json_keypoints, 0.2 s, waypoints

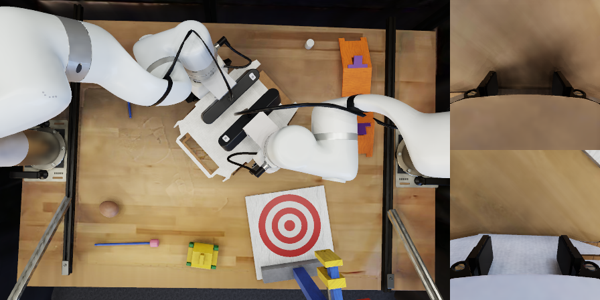R 1 -102 67, 0 -1 -100, -71 71 -1, 71. L 179 59 11, -10 -11 -99, 70 -71 1, 70. Camera -20 20 860, 3 0 -100, 2 -100 0
{"right": {"points": [0.6, -100.9, 187.3, 33.0, -134.1, 67.7, -31.2, -70.0, 66.9]}, "left": {"points": [190.4, 71.4, 129.5, 210.3, 26.5, 11.0, 146.7, 90.9, 10.5]}}

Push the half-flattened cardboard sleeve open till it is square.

{"right": {"points": [23.2, -108.3, 189.4, 60.3, -134.0, 69.5, -13.1, -82.6, 69.3]}, "left": {"points": [171.0, 94.6, 129.6, 198.1, 55.1, 10.8, 124.7, 107.0, 10.7]}}
